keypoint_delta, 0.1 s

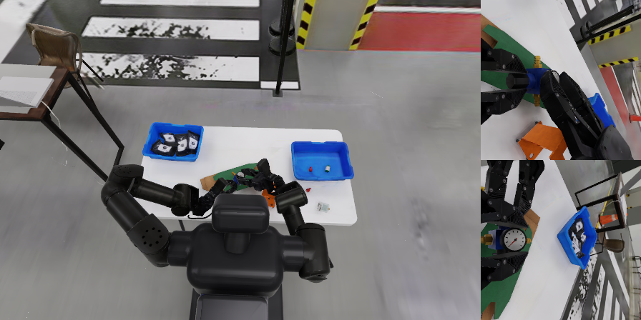R -9 1150 585, -71 49 51, 64 14 75, 39. L -47 1185 545, 50 56 66, 73 14 -67, 25. Camera 1323, -1 86 50, 100 1 0

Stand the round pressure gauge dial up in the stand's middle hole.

R501498500525506530475495471 L500500500482497517518504483
